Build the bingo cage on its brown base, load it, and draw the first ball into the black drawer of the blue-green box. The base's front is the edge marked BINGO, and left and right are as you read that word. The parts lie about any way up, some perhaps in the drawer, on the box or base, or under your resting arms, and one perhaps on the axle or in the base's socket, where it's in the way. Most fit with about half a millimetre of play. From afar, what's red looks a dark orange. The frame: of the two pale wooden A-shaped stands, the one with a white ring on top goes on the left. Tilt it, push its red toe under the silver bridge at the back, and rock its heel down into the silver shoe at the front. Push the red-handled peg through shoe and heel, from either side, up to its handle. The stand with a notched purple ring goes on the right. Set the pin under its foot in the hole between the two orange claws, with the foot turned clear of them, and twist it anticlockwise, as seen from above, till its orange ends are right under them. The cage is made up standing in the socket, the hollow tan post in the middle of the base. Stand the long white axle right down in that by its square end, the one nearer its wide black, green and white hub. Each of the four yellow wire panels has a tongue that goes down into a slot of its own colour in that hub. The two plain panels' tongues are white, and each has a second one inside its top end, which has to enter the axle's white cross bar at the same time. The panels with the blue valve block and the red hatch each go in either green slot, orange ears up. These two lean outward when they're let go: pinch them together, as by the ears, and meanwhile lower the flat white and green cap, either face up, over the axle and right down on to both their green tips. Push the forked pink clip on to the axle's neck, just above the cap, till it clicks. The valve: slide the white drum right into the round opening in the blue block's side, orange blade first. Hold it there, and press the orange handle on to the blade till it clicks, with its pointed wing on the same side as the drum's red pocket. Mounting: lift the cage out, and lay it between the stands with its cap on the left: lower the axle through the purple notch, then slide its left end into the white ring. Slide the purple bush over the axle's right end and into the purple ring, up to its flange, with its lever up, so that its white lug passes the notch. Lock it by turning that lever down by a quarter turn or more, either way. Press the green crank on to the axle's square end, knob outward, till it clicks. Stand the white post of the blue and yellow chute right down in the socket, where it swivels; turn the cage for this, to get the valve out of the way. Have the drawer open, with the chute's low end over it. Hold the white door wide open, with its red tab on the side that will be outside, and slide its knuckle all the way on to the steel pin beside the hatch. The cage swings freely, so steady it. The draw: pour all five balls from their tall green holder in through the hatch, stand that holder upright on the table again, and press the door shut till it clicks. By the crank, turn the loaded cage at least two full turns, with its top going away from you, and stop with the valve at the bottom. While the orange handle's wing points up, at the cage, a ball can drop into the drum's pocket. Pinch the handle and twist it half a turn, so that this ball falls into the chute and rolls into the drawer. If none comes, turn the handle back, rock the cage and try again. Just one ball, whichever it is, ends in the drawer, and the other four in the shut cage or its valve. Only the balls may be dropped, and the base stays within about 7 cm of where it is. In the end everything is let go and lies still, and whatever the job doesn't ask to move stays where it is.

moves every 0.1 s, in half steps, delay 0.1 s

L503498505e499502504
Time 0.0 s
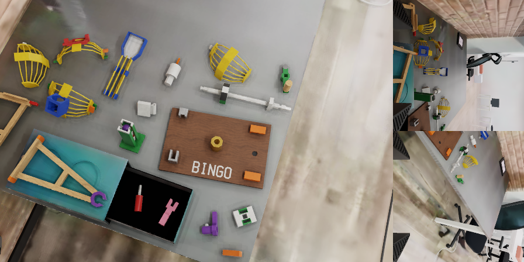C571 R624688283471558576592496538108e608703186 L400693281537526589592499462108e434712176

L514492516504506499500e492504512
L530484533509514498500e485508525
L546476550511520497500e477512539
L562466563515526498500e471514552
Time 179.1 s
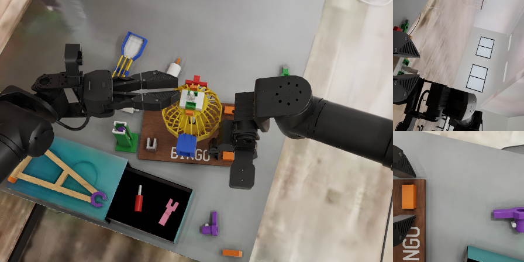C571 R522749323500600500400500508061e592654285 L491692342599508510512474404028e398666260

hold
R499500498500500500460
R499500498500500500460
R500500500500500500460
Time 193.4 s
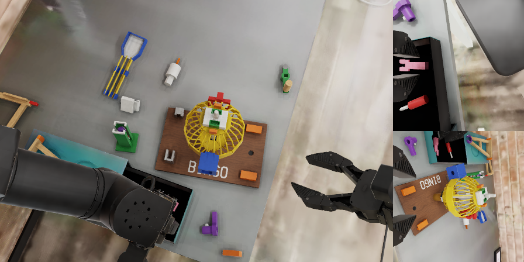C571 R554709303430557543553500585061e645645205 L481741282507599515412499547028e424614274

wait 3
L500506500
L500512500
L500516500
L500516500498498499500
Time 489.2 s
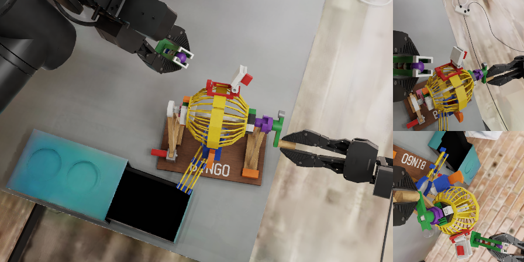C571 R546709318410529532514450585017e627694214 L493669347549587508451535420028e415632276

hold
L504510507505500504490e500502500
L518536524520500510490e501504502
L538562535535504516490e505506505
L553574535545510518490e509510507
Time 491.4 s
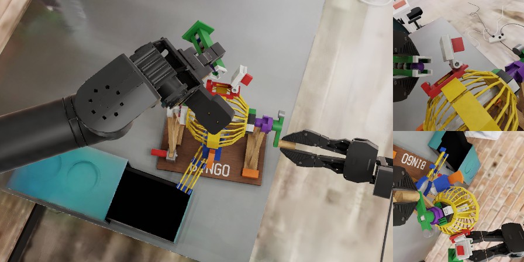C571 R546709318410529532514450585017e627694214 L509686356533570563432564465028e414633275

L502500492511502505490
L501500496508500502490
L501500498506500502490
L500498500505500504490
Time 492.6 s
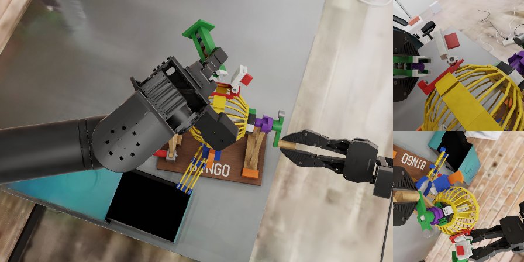C571 R546709318410529532514450585017e627694214 L509684355529561573428564475028e414632275

L501498498505500504490
L501498496506502502490
L501498498506500502490
L498498499505500504490
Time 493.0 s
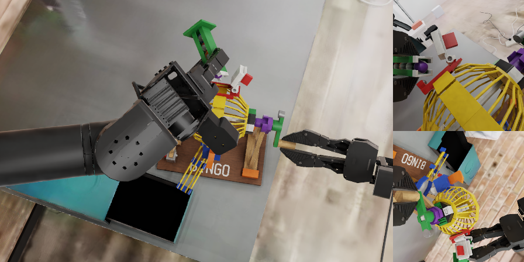C571 R546709318410529532514450585017e627694214 L509684355529559576427564478028e414632275

L501498498505500504490
L501500498505500504490
L501500496505500504490
L501500498506500502490
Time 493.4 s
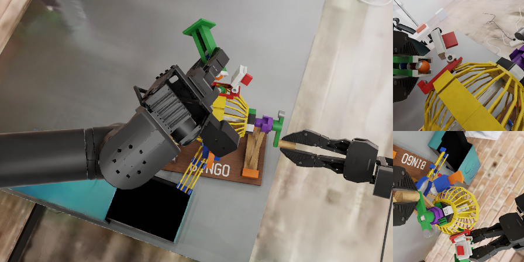C571 R546709318410529532514450585017e627694214 L509683355527556578426564480028e414631275

L501500498506500502490
L501500496505500504490
L501500496
L501498498505500504490
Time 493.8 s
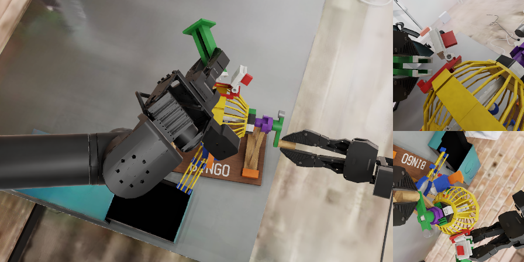C571 R546709318410529532514450585017e627694214 L509683355527553580425563483028e415631275

L501496498509500505490
L502500494511500505490
L501500496511500505490
L499502496511500505490
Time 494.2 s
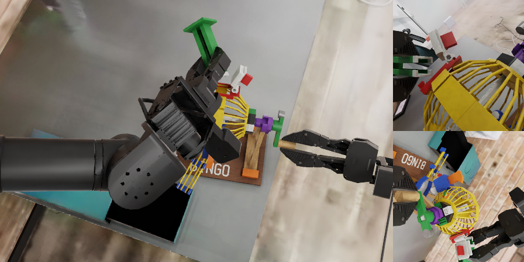C571 R546709318410529532514450585017e627694214 L509681355525548584423563488028e416631276

L499498496511500505490
L499502496505500504490
hold
hold
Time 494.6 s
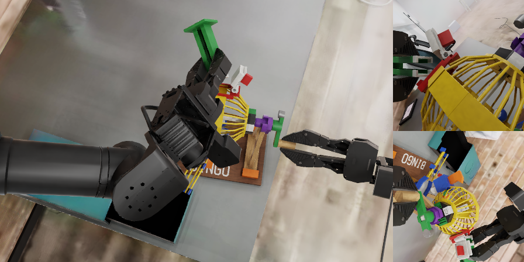C571 R546709318410529532514450585017e627694214 L509681354524543587421561491028e417630276

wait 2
L500482500e497492497
L500448500e492476490
L502434501e491472487
L503456503e496484493
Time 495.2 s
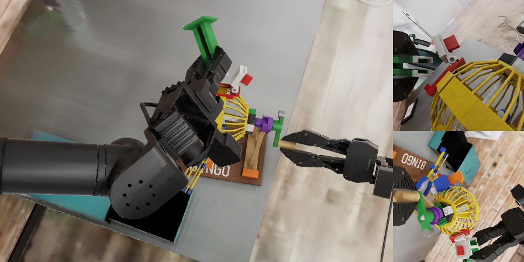C571 R546709318410529532514450585017e627694214 L509676354524544587421561491028e417628276

L500488500
hold
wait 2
L490504506496498499490e496502499
L466518520485490500490e488508497
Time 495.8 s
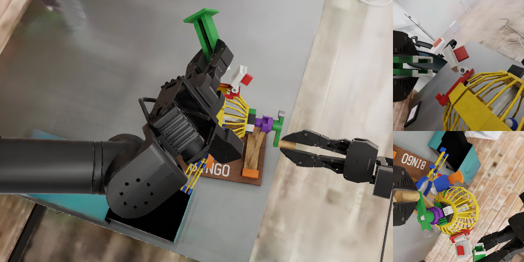C571 R546709318410529532514450585017e627694214 L509673354524544587421561491028e416626275

L433530533474478497490e481516493
L405542538462470494490e474522491
L392546531451468489490e466526487
L389542517445468481490e464530482
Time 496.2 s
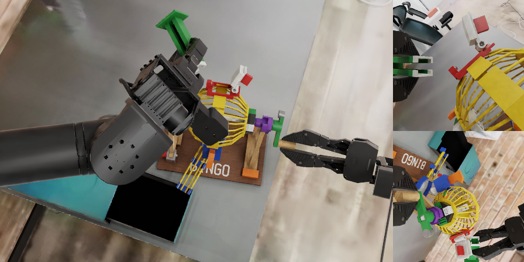C571 R546709318410529532514450585017e627694214 L494681359512563577426557464028e412629273

L396530503445470473490e460532479
L408516489445474466490e461530477
L422498481450480462490e465528476
L436482483461486460490e468524475
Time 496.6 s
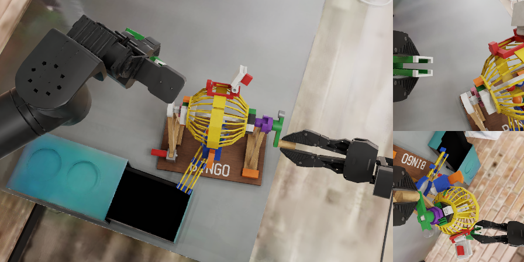C571 R546709318410529532514450585017e627694214 L474688356515587546447547430028e404635269

L450472484471490463490e473520478
L462472488479494471490e479516484
L477480494488496482490e488510491
L490492499496498493490e495504496
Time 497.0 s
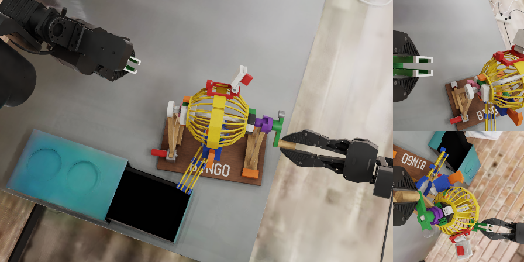C571 R546709318410529532514450585017e627694214 L465683353534589530462542418028e399639265

hold
hold
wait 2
L505510497497500495490e498506499
L513540489492498483490e491522493
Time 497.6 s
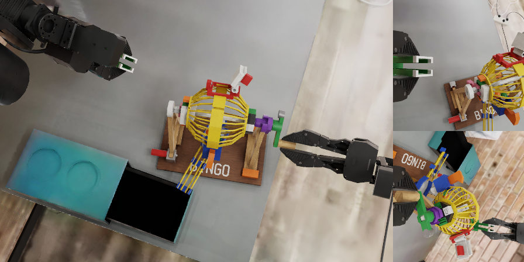C571 R546709318410529532514450585017e627694214 L465683352536589528463542417028e398640264

L522576479484492469490e483544485
L524606465476486458490e477560477
L524620459470480450490e474568468
L514624456467470447490e472570459
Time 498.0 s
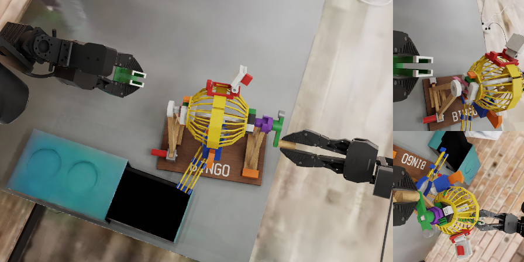C571 R546709318410529532514450585017e627694214 L470697348556580521480538410028e395648260

L498624460466460451490e470568450
L483618464467454456490e472558445
L469606469469454462490e476546446
L458596472471456471490e480534451
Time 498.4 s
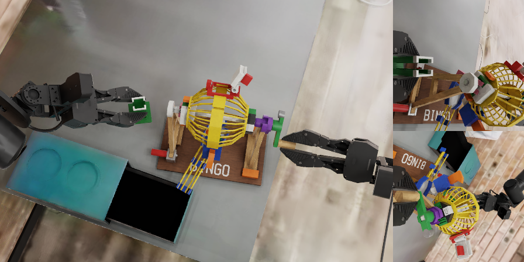C571 R546709318410529532514450585017e627694214 L469720341575561526519517403028e389661250

L462576479479464480490e486524461
L475546485486480490490e492512477
L490518491495494496490e496504491
hold
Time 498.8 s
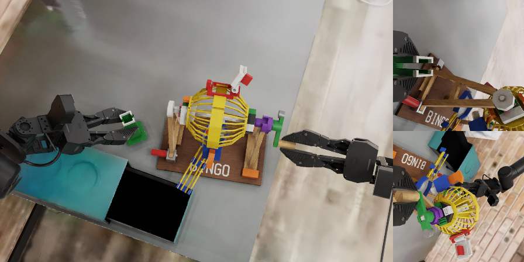C571 R546709318410529532514450585017e627694214 L463733338576555534540500409028e387665244

hold
hold
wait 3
L500504500
L500508500
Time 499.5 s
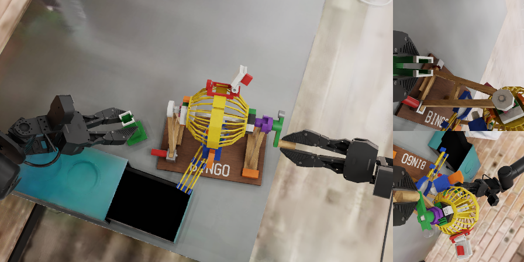C571 R546709318410529532514450585017e627694214 L463732338576555534541501409028e386665243

L502510501
L502508499
L502508499
L502510499
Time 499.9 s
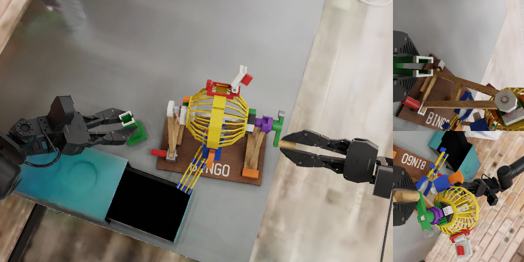C571 R546709318410529532514450585017e627694214 L462734338576555535541501409028e387666244

L502510499
L502510499
L502508499
L502504499
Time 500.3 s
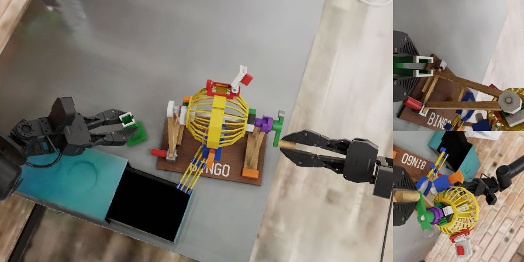C571 R546709318410529532514450585017e627694214 L462735338576555535541501409028e387666244

hold
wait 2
L501502498498500499517
L500502500498500499517
L500502500500500500515
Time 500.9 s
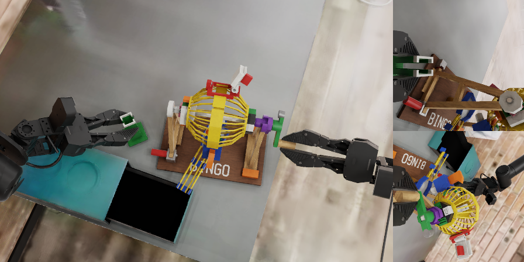C571 R546709318410529532514450585017e627694214 L463735338576555535541501409032e387667244

L501500498500500500507
hold
hold
hold
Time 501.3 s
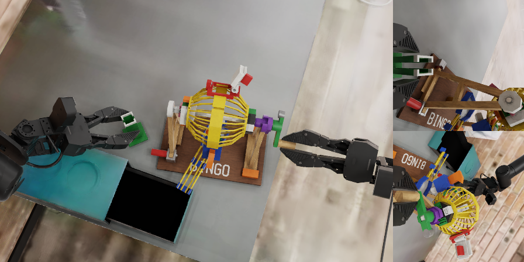C571 R546709318410529532514450585017e627694214 L463735338576554535541500409043e387666243

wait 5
L474484491e490488483
L429450470e470466450
L418440467e468460442
L459462485e484480469
L497488497
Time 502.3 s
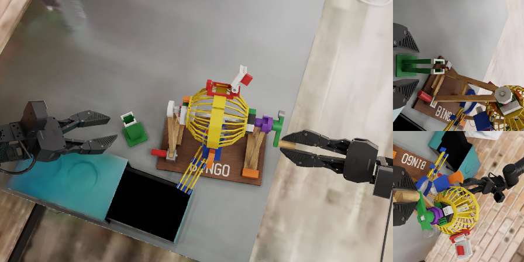C571 R546709318410529532514450585017e627694214 L451728333576555535542500409043e383661236

L504496499
hold
hold
L502498501500500500460
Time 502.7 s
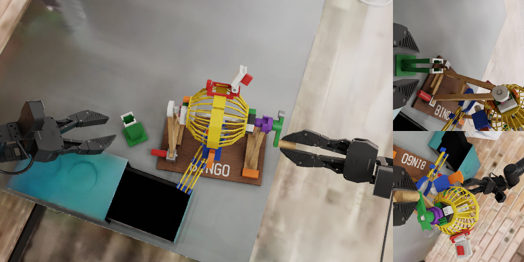C571 R546709318410529532514450585017e627694214 L451727333576555535541500409043e382661236

L502498501500500500460
L502498501500500500466
L500498500500500500485
hold
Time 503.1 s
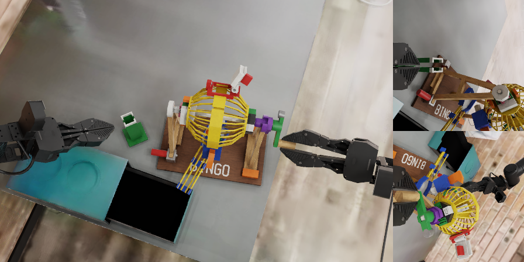C571 R546709318410529532514450585017e627694214 L451728332576555534541500409001e382661236

hold
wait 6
L506486510503498497500e499500502
L517450536505488491500e499494502
L533402563509478484500e498486499
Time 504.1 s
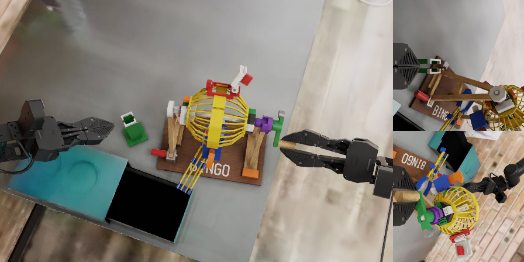C571 R546709318410529532514450585017e627694214 L452725334576553537543500410000e382660235

L544358572512472478500e496480499
L552334566511468476500e495476496
L560322547506470477500e495472495
L566328516501476480500e495472495
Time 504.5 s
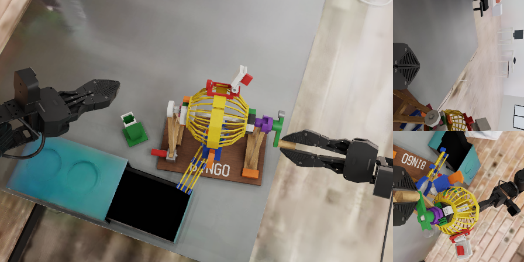C571 R546709318410529532514450585017e627694214 L460697349573539557563496422000e382656235

L568344486500482485500e494472492
L567372460496488493500e494474490
L563402443496492501500e496476491
L552428438496496505500e496480491
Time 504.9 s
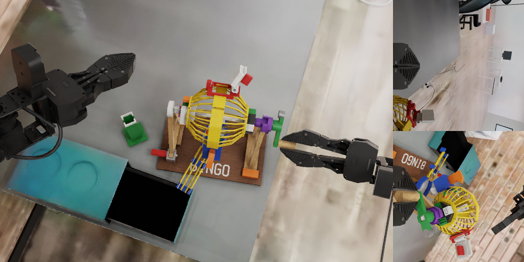C571 R546709318410529532514450585017e627694214 L473668345567535565573487432000e381651233

L541454443498500506500e496486491
L522474465e498492493
L509492484e499498498
hold
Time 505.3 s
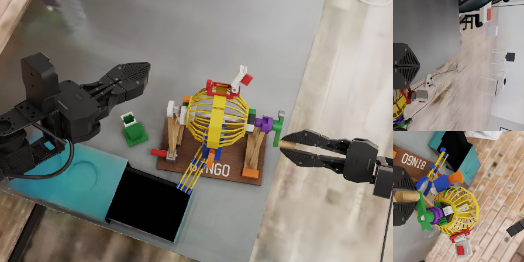C571 R546709318410529532514450585017e627694214 L480660336566537566573488433000e380648232

hold
hold
hold
L510500503e503500511
L539494511495500495500e509502534
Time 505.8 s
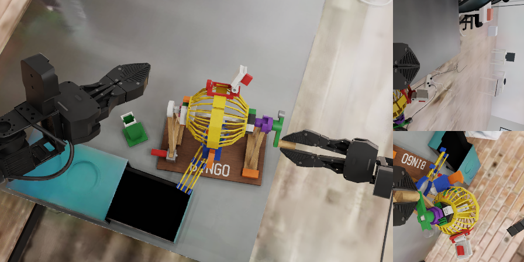C571 R546709318410529532514450585017e627694214 L480660336565537566574488433000e380648233

L578490517491500487500e521502566
L608492521488498484500e534498588
L630504519483498487500e550492605
L640522511477496494500e567480612
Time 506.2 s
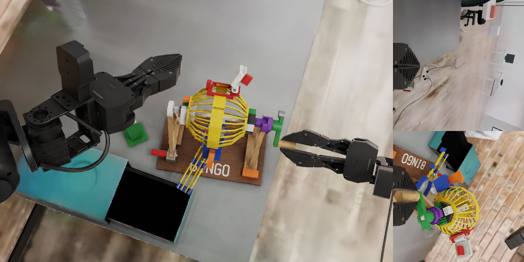C571 R546709318410529532514450585017e627694214 L497658340567536564573477436000e386648246

L640542503475494501500e581468611
L630560494474492512500e592458602
L608578486473488522500e598452589
L582582481478486527500e597452570
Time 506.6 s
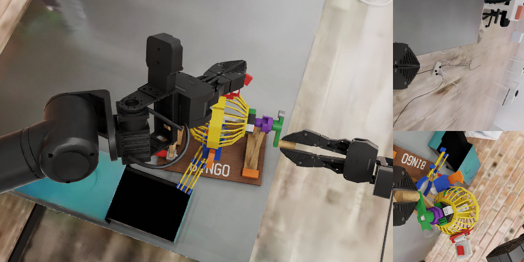C571 R546709318410529532514450585017e627694214 L524668340562551560578468447000e402642268

L555576482484488529500e586456550
L531562486489490526500e568464533
L514536495495492517500e541476517
L504514501498496506500e517490507
